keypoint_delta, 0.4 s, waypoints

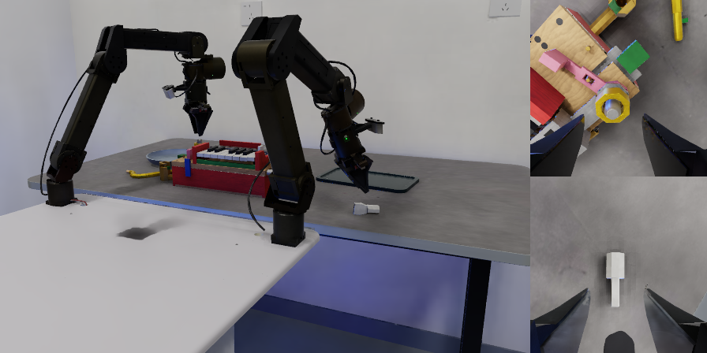R 215 300 1038, 38 92 5, 10 2 -100, 44. L -197 225 1382, 0 100 1, -39 -1 92, 48. Camera 371, 0 26 97, 100 1 0

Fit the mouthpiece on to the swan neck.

R517555505504498497502499505 L504539501502500495499500503
